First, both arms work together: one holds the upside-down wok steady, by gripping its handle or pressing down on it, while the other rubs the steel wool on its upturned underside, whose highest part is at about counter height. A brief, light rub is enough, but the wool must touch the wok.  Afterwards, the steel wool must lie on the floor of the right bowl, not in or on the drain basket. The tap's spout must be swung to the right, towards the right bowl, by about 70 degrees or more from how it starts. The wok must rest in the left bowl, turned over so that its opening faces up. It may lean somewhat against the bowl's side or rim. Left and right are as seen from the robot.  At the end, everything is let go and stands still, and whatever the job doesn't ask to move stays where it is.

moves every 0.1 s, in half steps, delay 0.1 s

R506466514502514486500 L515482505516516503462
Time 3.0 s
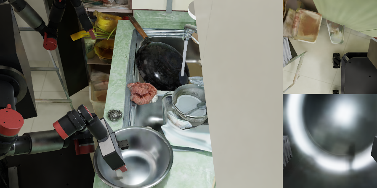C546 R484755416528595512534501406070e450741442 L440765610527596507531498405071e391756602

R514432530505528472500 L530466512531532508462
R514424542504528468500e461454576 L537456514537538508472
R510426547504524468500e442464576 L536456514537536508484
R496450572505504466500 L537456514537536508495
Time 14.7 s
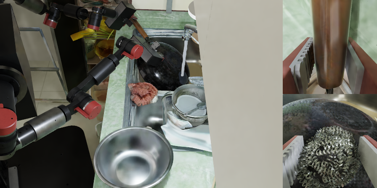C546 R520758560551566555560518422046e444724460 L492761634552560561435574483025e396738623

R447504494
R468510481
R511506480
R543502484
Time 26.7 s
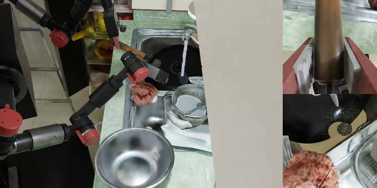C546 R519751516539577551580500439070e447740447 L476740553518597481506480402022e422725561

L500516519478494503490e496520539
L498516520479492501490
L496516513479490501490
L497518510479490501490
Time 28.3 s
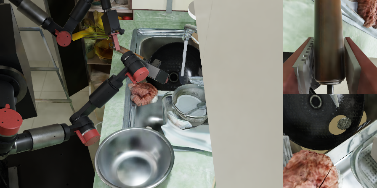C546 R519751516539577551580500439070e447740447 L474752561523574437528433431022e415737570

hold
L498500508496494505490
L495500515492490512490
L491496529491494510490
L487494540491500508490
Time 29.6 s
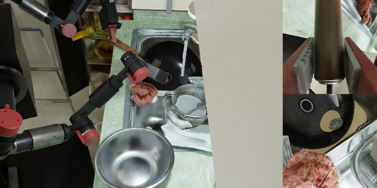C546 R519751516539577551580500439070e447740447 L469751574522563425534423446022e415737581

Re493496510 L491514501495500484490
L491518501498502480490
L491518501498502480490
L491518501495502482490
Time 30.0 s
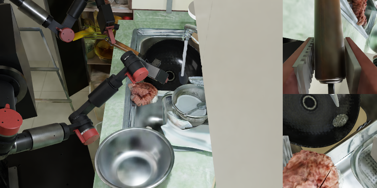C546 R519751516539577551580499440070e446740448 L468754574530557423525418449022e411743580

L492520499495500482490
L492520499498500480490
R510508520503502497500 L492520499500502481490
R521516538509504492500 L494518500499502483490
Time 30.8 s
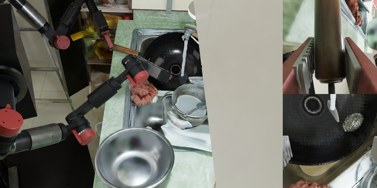C546 R525755526546569555577499436070e443741449 L466760575542545421504412453022e402752577

R522520543511506491500 L498508499501502492490
R524520543511504491500 L498506499
R513512525506502496500 L497504501
R502502507e493496508
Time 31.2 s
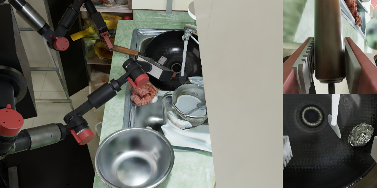C546 R530759535553562558574499433070e441742450 L466761575544543421501412453022e401753577

hold
hold
hold
hold
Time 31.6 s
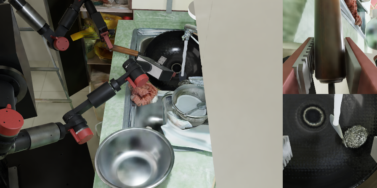C546 R530760536553562558574499433070e440742451 L466761575544542421501412453022e401753577

hold
hold
hold
hold
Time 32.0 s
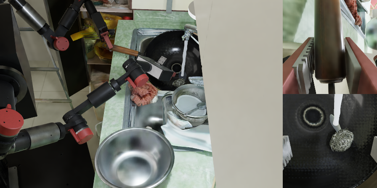C546 R530760536553562558574499433070e440742451 L466761575544542421501412453022e401753577

hold
hold
R508508501496502494500 L498504506
R516514501491502489500 L496504511499504496490
R520516502490500486500 L491506520499508496490
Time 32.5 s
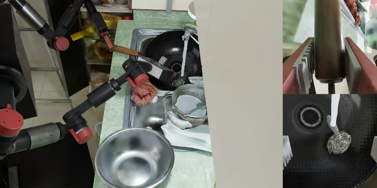C546 R531761536555562556574496433070e440742451 L466761575544542420500411454022e401753578

R520516502490500486500 L490506530500508494490
R518518502490502486500 L491506535498508493490
R520518502490502486500 L488508536497510495490
R520516502492500487500 L490508530499508497490
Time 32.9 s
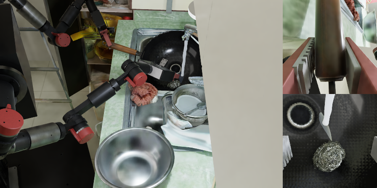C546 R535765536561560551573483433070e441742451 L464762581540538417492411455022e400753585

R520516502492500487500 L491506527501506498490
R518518502489500488500 L494504519
R518516502489502488500 L496506513500502500490
R512508502494502492500 L496504507
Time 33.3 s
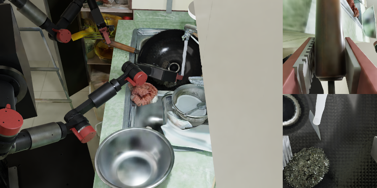C546 R539769537567558547570471435070e442741450 L463762585538537415488411456022e400752591

L496504505
L497504503
L497504501
L497504501
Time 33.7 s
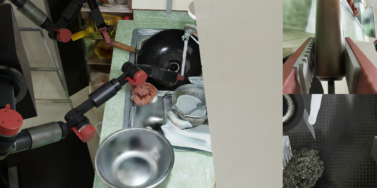C546 R540770537569557545569468435070e442740451 L463763586537537415488411456022e400751592

L497504501
L497504501
L499504502
R483502494503504516500 L497504501
R465504491505510531500 L497504501
R459502491506512533500 L499504502
R458500493504512533500 L497504501
R458500493505512535500 L497504501
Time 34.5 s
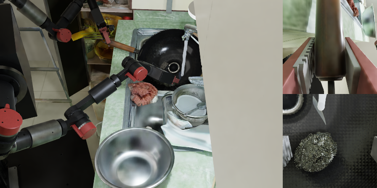C546 R534771535559569542569485429070e442738453 L463763586537537415488411456022e400751592

R459500491506512533500 L497504501
R477500495503506518500 L497502501
R496500499 L497502501
L497504501
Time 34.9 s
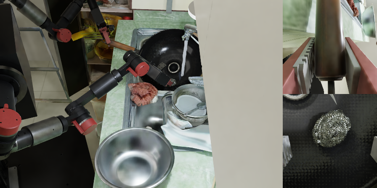C546 R527771533549577541565499424070e443734455 L463763586537537415488411456022e400751592

L497504501
L499504502
L497504501
L497504503
L497504501
R511522510492490493495
R523544520483480486495 L497504501
R525544519487486489500 L499504502
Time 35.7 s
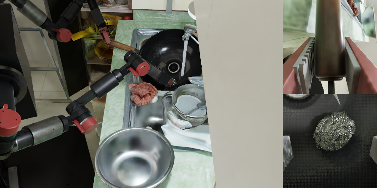C546 R528774535549577541569494428067e445733455 L463763586537537415488411456022e400751592

R524536516494492494500 L497504501
R518526514 L497504503
R514518509 L497504501
R510512507 L497504501
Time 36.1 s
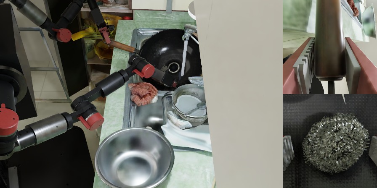C546 R533781538550577540573487433066e450728454 L463763586537537415488411456022e400751592

R509508505
R504502501
R500500500
hold
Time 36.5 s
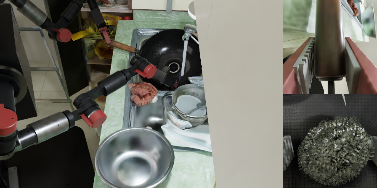C546 R534782539550577540573487433066e452725454 L463763586537537415488411456022e400751592

hold
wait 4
R502502501500500500475
R503504499500500500475
R503502499500500500484
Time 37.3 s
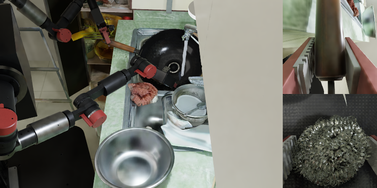C546 R534783539550577540573487433053e452725454 L463763586537537415488411456022e400751592

R500502500499500502493
R500500500500500500493
R500502500500500500493
hold
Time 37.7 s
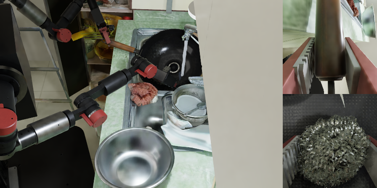C546 R535782539550577540573487433048e452724454 L463763586537537415488411456022e400751592

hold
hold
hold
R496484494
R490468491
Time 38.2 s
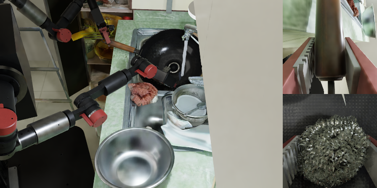C546 R535782539550577540573487433048e452725454 L463763586537537415488411456022e400752592

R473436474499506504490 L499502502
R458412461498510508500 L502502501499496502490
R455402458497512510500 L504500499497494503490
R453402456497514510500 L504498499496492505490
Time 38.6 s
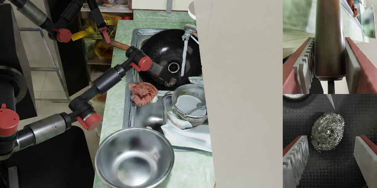C546 R528768532549580536570489429039e447730455 L463762586538536415489411457022e400752591

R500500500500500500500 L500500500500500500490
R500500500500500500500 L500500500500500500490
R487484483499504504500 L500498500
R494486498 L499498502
